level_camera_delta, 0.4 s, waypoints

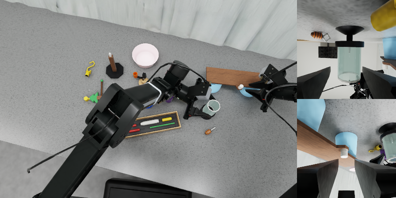R 380 621 284, -57 71 42, -61 -2 -80, 27. L 239 663 226, 89 25 -38, 39 1 92, 65. Camera 743, 2 93 36, 100 -2 0

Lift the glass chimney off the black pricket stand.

R500500500500500500501 L505503504501498501462
